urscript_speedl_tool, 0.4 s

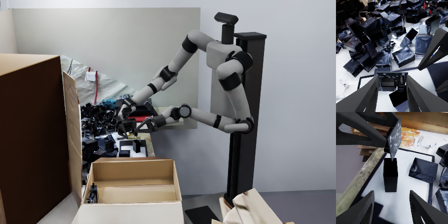R -180 768 1763, 41 37 -83, -90 0 -45, 45. L -141 713 1708, -92 36 -13, -5 23 97, 34. Camera 831, 0 34 94, 100 0 0

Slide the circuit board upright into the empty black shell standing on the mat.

speedl(in_tool([-0.002, 0.001, -0.002, 0.00, 0.00, 0.00]), a=5) # right
rq_move(126) # right
speedl(in_tool([-0.002, 0.002, 0.000, -0.01, 0.00, 0.00]), a=5) # left
rq_move(187) # left
